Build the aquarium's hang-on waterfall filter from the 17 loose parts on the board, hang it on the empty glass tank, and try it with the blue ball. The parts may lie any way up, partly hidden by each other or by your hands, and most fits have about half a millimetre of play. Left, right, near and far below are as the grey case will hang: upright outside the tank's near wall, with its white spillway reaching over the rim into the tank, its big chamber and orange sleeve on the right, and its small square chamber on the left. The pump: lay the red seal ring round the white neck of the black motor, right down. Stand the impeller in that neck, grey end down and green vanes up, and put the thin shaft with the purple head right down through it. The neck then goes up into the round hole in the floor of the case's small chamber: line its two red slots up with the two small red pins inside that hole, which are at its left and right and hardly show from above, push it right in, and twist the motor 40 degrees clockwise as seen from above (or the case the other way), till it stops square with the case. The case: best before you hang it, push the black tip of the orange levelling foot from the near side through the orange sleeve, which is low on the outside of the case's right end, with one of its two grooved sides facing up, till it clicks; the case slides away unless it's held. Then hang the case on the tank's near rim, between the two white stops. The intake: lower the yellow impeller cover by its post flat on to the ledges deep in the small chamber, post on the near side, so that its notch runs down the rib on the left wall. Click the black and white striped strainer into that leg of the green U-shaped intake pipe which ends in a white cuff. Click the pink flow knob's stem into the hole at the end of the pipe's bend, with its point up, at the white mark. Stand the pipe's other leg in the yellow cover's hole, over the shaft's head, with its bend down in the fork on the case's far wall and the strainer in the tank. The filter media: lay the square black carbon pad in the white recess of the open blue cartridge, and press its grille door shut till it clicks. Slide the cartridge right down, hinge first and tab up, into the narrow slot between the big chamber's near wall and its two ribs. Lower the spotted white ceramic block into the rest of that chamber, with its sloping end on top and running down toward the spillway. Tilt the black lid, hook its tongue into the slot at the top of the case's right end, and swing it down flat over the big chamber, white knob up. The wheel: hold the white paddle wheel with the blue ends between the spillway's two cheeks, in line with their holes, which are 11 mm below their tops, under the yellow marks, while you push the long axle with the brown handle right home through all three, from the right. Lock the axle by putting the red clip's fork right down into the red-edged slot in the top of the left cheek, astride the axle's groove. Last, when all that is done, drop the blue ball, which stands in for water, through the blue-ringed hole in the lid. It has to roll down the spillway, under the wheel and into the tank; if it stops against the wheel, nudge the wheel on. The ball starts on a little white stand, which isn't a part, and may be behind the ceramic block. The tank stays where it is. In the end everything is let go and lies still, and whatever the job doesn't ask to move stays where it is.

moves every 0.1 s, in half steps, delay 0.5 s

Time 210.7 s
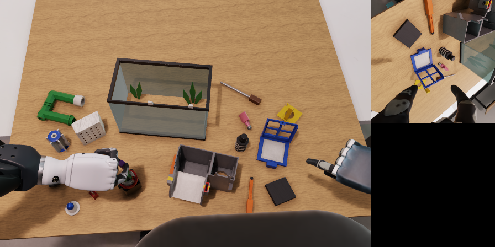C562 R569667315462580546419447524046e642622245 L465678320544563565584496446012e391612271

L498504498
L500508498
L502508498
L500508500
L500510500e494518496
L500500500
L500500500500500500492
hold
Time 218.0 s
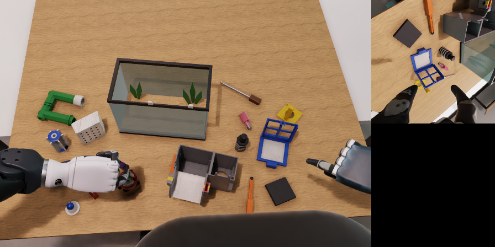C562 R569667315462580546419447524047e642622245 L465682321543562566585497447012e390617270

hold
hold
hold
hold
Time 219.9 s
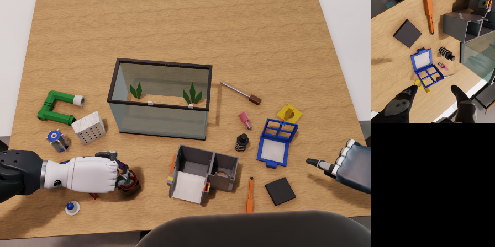C562 R569667315462580546419447524047e642622245 L464682321543562566585497448012e390618270

L500504502
L498502502
L494504500
L492504500
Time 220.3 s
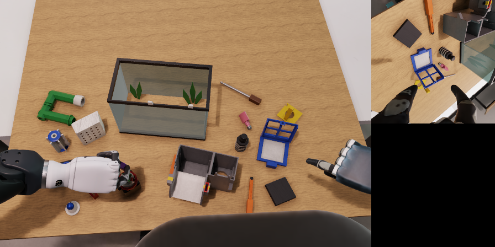C562 R569667315462580546419447524047e642622245 L465682321543562566585496448012e389619269

L492504496
L494506494
L494506494
L496506492
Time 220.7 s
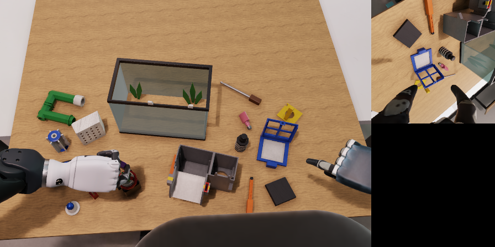C562 R569667315462580546419447524047e642622245 L465682321543562566585496448012e390619269

L500506494
L504506496
L504506496
L502506496
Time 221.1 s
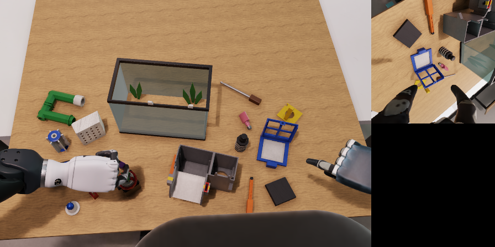C562 R569667315462580546419447524047e642622245 L464682321543562566585496448012e389619269

L502506496
L502506496
L502506496
L500506496
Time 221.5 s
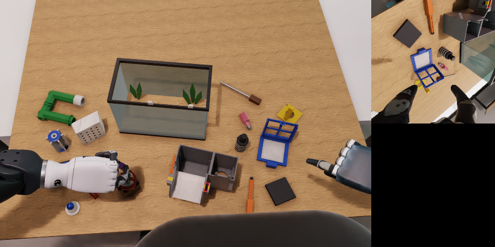C562 R569667315462580546419447524047e642622245 L464682321543562566585496448012e389619269

L500506496
L500504496
L500504496
L498512496
L498518498
L498520496
L494526494
L493532492
L500500500500500500492
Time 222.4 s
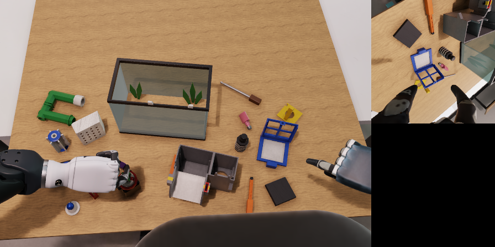C562 R569667315462580546419447524047e642622245 L465682321543562566585496448012e389619269

L500500500
L496502500
hold
hold
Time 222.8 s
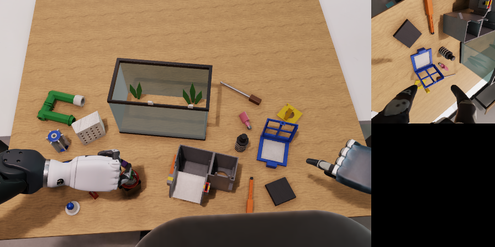C562 R569667315462580546419447524047e642622245 L466682322544560567585495447012e390620270

L496496500
L496492500
L496488500
L498482502
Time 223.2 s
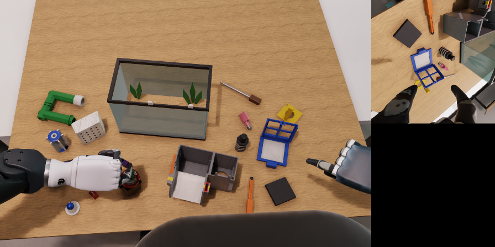C562 R569667315462580546419447524047e642622245 L466682322545560567585496447012e390620270

L498476502
L496466504
L496464504
L496462504504498496492
L500472504
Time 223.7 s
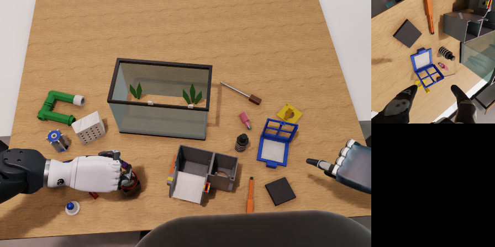C562 R569667315462580546419447524047e642622245 L466682321544561566585496447012e390619270

L500480506
L502484506
L502486506
L502486506
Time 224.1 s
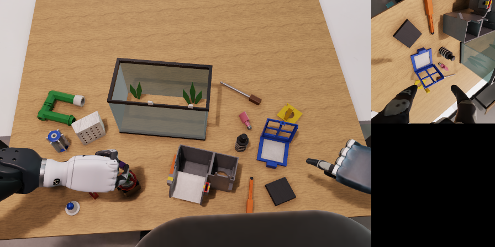C562 R569667315462580546419447524047e642622245 L465679320543562565585496448012e389617268

L502486506
L502486506
L502486506
L502488506
L502494504
L502496502
hold
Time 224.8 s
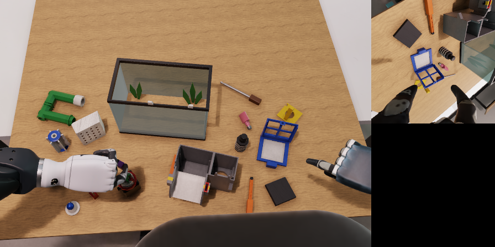C562 R569667315462580546419447524047e642622245 L465678320543562566585496448012e389616267

hold
hold
hold
hold
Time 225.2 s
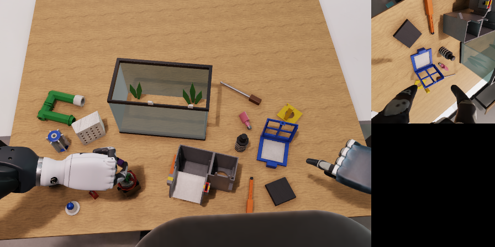C562 R569667315462580546419447524047e642622245 L465676321543561566585496448012e388616267

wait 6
L496502496498500502492
L494506492496500504492
L493508490494500504492
L496510492494500502492
L496514492
L496512494
L498510494
L498508496
L498506496
L498506496
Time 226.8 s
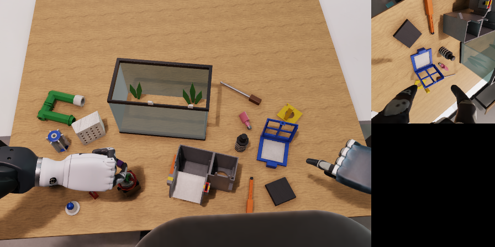C562 R569667315462580546419447524047e642622245 L464677320543562566586495448012e388615267

L498506496
L498506498
L498506498
L498506498
L498506498
L498506498
L498506498
L498506498
L498504498
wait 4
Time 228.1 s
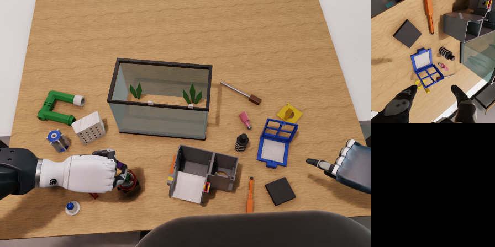C562 R569667315462580546419447524047e642622245 L464677319543563565586495448012e388616267

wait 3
L500502500
L502506500
L500508500
L500508500
L500508502
L502506502
L502508502
L502512500
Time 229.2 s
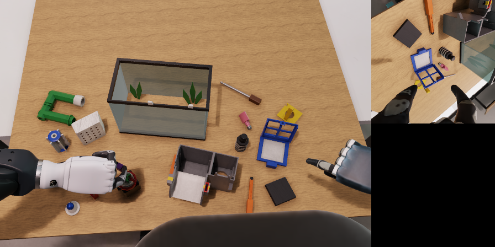C562 R569667315462580546419447524047e642622245 L464678319543563565585495448012e388616267

L500514500
L500516500
L502512500
L502514500
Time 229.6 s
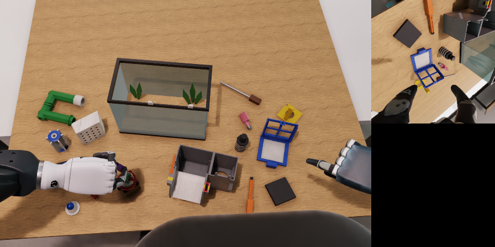C562 R569667315462580546419447524047e642622245 L464680319543563565585495448012e388617267

L502514502
L500512500
L500512500
L500514502
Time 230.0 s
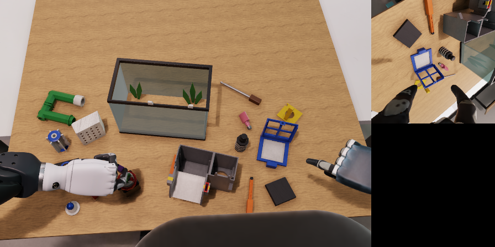C562 R569667315462580546419447524047e642622245 L464682319543563565585495448012e389619268

L502514500
L502512500
L500514500
L500512502
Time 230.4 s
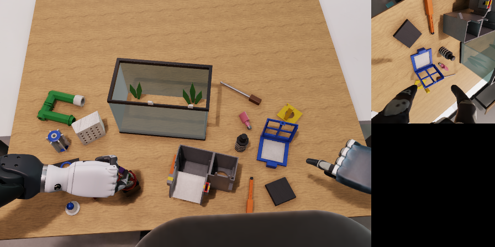C562 R569667315462580546419447524047e642622245 L464685319543563565585495448012e389620268

L500514500
L502514502
L500512500e498518496
L500512500e496520494
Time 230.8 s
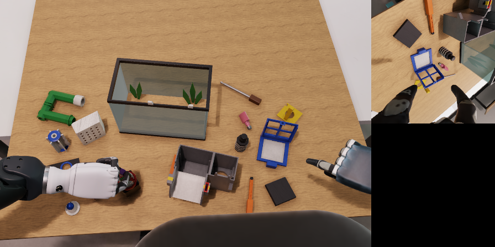C562 R569667315462580546419447524047e642622245 L464687319543563564585495448012e389622269

L500516500
L500516500
L500508500
hold
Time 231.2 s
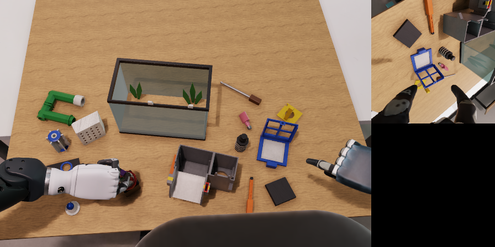C562 R569667315462580546419447524047e642622245 L464690319543563564585495448012e390624270

hold
hold
hold
hold
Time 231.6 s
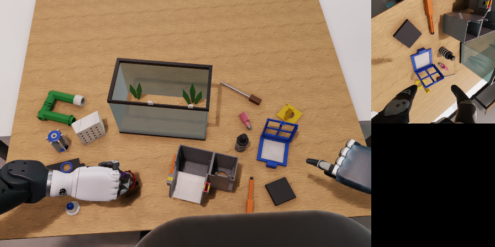C562 R569667315462580546419447524047e642622245 L464693319543564564585495448012e389626269

L500500500500500500525
L500500500500500500525
L500500500500500500515
L502498500500500500505
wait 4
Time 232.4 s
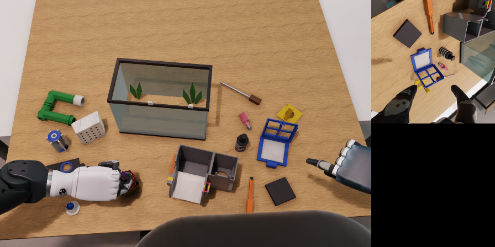C562 R569667315462580546419447524047e642622245 L464693319542563565586495449026e389626269

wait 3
R496520500502490492507 L498470498498498500505
R492542498505482484507 L496440498498498498505
R488542499505482486505 L492428506
R484544501507478484510 L478442499496484496507
R482554501509474479509 L465456488488470493507
R480558503509472479511e487522545 L455468479485466491508
R476556503509472481509e485516549 L453472477483466491507
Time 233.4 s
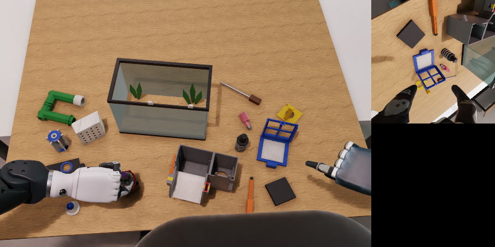C562 R569670314464581546415451520049e642624246 L464690317543565563585494448028e389625268

R475542511513472479511 L455476477483466491509
R473540512515470481509 L455476475483466491508
R476554505511470479506 L455476475483466491509
R476554503509472479500 L455476477483466491507
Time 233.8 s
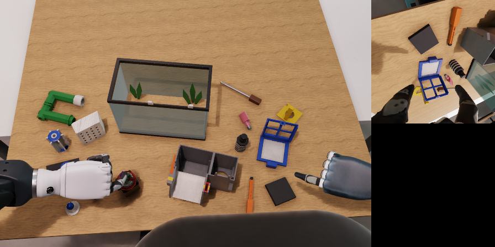C562 R568682313469585544407464504057e641630251 L461680316538566565591487460032e385618261

R472546506511470479500 L455476475483466491506
R473544508511472481500 L459476477485470491505
R475522511509482491500 L471484484490480495500
R481502509504492498500 L473486486492480496500
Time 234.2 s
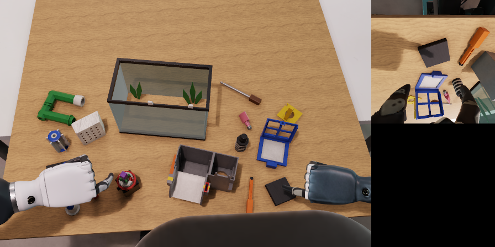C562 R566695312476586544403482483067e638633259 L453674312528572564596477484040e381613250

R492498504e491478521 L473482486488478493500
Re493472522 L473482488490480493500
R495486514 L482488493496488498500
R495482518 L486490493496490498500
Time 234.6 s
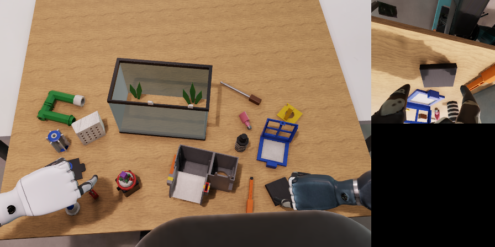C562 R563706312481587546406498466067e634635267 L446670308520577560595470508044e379609239

R498492506 L486490493494488496500
Re493476516 L484490493494488498500
Re491472519 L484490493494490498500
R497488512 L486488495496490498500
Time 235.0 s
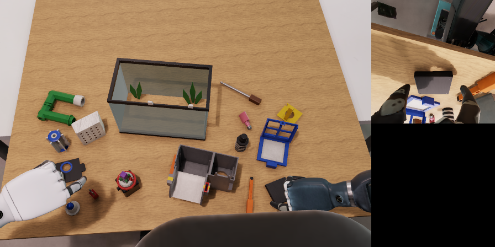C562 R562708311481588544407499463067e632634271 L441667306516581557592467521044e378607233

R493482518 L486490495496488498500
R498492506 L490492495498492498500
R498496502e493484512 L494494500
Re493484512 L496496502
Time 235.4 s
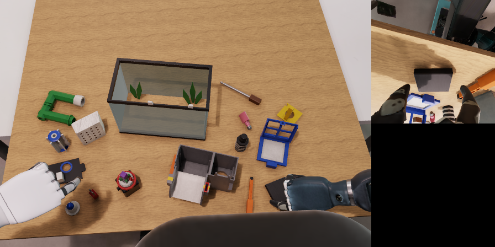C562 R562708311482588544407499463067e631631272 L439666304514583555589466529044e378605229

R497490510 L498496504
R493488512 L498496504
R496496504 L498498504
R496496502 L498498502
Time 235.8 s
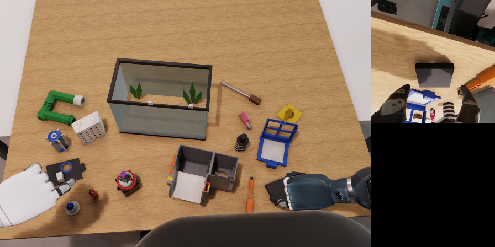C562 R562707312482588545407499463068e631629274 L437665303512584553587465534045e378604226

R498498502
L496498502
R498498502 L496498502
R498498502 L498498502
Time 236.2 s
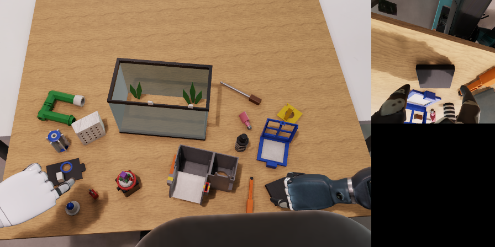C562 R562707312482587545407500463068e630627275 L437665303512584553587465534045e378604226

R498498502
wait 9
R498512504
R496522508
R494526508
R494524502
R494520500e487502519
R496520500e487498519
R494514506
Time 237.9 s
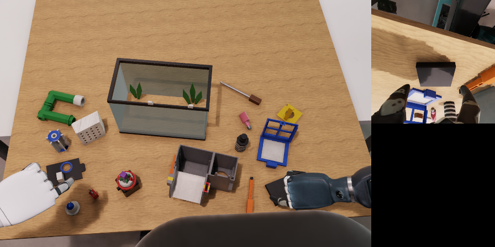C562 R562707314481587546407499463068e630628275 L437664303512584554587465535045e378604226

R489508511
R494514504
R496510502
R498506498
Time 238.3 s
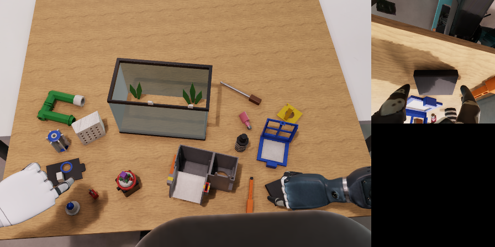C562 R562712314482587545407499464068e628630278 L437664303512584554587465535045e378604226

R498504496
R500504496e496496508
R500504496e496496506
hold
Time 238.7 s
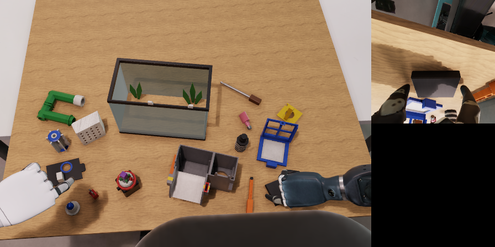C562 R561713316481587546407499463068e626630280 L437664303512584554587465535045e378604226

hold
hold
hold
hold
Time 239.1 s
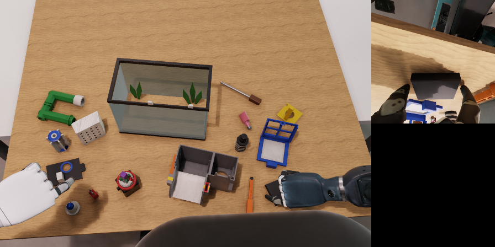C562 R561713316481586546407499464068e626630280 L437664303512584554587465535045e378604226

R500502498500500502460
R500502498500500502460
R500502498498500500460
R500502498498500500460
R498500500500500500460
R500458500
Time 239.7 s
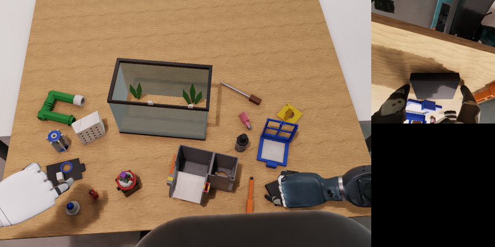C562 R560713316480586546407499463062e626630281 L437664303512584554587465535045e378604226

R500416500
R504428508
R507464516508502500490
R506492506
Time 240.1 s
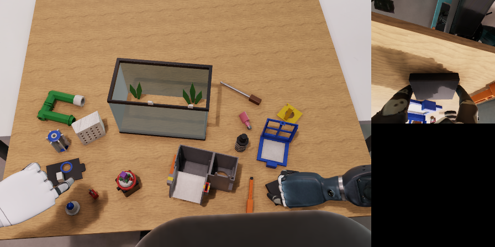C562 R561713316480586546407499463056e626630280 L437664303512584554587465535045e378604226

R504498500
R504500500
R504500500
hold
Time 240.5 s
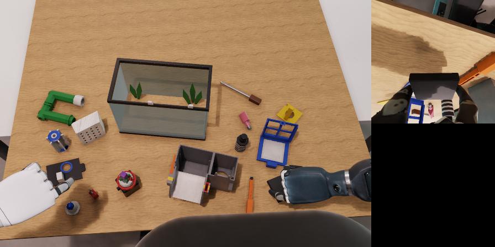C562 R560703316479586546407498463056e627624279 L437664303512584554587465535045e378604226

hold
R504500500
R504500500
hold
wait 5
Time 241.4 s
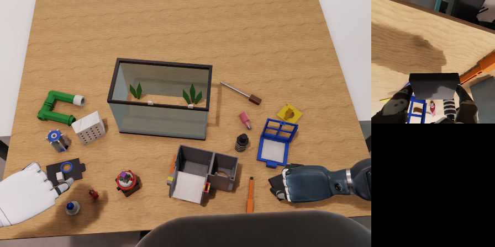C562 R560703316480586546407498463056e628623279 L437664303512584554587465535045e378604226

R498502526500516500490
R497504550498532500490
R492502560500536500490
R490502560500536500490
R488502559500534500490
R488502561502534500490
R488502537502520500490
R488502529500516502490
